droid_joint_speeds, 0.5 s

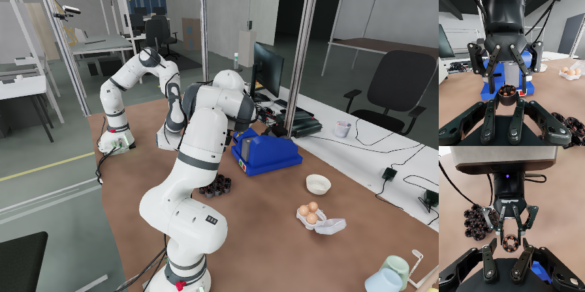R joints 29 34 19 -89 5 115 -118, 433 -26 155, -28 9 -96, 31 95 0, 68. L joints -9 51 -57 -125 142 99 -133, 431 -23 133, 91 -31 -29, -32 -95 0, 42. Camera -126 -927 853, 43 71 -55, 86 -52 0

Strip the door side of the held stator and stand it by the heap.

[-0.02, 0.00, 0.03, -0.01, -0.02, 0.00, 0.01, 0.23, -0.01, 0.00, 0.01, 0.01, 0.00, 0.00, 0.00, 0.97]
